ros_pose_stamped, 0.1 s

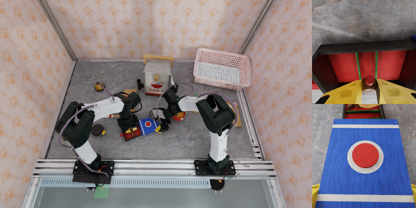R 240 2 27, -26 72 -64, 94 33 0, 78. L 196 129 42, -18 -11 -98, 38 -93 4, 15. Camera -165 -1 939, 50 -1 -86, 0 -100 1
right_pose: {position: {x: 0.2396, y: 0.0017, z: 0.0270}, orientation: {x: -0.523, y: -0.740, z: -0.243, w: 0.346}}
right_gripper: {position: 0.0781}
left_pose: {position: {x: 0.1959, y: 0.1289, z: 0.0417}, orientation: {x: 0.976, y: 0.188, z: -0.100, w: 0.038}}
left_gripper: {position: 0.0151}

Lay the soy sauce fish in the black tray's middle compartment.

right_pose: {position: {x: 0.2396, y: 0.0017, z: 0.0271}, orientation: {x: -0.523, y: -0.740, z: -0.243, w: 0.345}}
right_gripper: {position: 0.0689}
left_pose: {position: {x: 0.1991, y: 0.1280, z: 0.0315}, orientation: {x: 0.973, y: 0.206, z: -0.091, w: 0.038}}
left_gripper: {position: 0.0108}
